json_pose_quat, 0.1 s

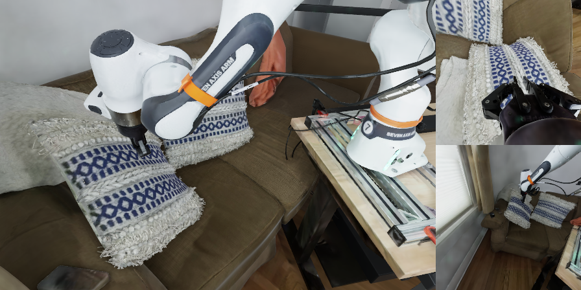R 679 -74 378, 7 -31 -95, -33 89 -32, 24. Camera 557 460 844, -13 -74 -66, -98 17 0
{"arm": {"position": [0.679, -0.074, 0.378], "rotation": [0.008, -0.170, 0.972, -0.161], "gripper": 0.024}}

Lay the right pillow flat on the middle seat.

{"arm": {"position": [0.680, -0.154, 0.370], "rotation": [0.001, -0.231, 0.953, -0.194], "gripper": 0.020}}
